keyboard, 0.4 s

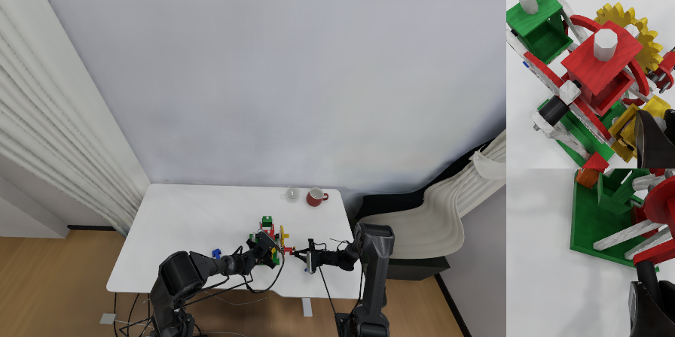R 229 1017 358, -77 56 31, -2 -50 86, 12. L 85 905 338, 49 71 50, 71 0 -70, 11. Camera 1103, 2 75 66, 100 -2 0

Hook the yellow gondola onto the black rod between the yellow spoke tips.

R> x12 L> f4 x11
